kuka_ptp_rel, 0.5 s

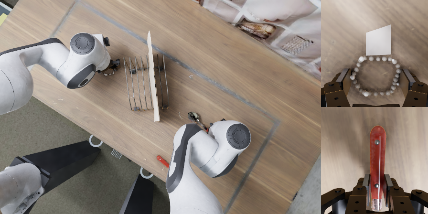R joints -1 28 -4 -120 3 147 48, 576 -299 51, -1 0 -100, -98 18 1, 15. L joints 3 32 -7 -120 8 152 -95, 577 212 15, 0 0 -100, 65 -76 0, 56. Camera 499 -97 996, 6 3 -100, 53 -85 1

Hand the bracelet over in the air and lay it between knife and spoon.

R: PTP_REL {A1 -0.34, A2 3.29, A3 0.39, A4 1.14, A5 0.19, A6 2.21, A7 -0.12}
R: GRIP(0.0)
L: PTP_REL {A1 -0.11, A2 -0.12, A3 0.08, A4 -0.14, A5 0.13, A6 0.15, A7 0.03}
L: GRIP(15.0)
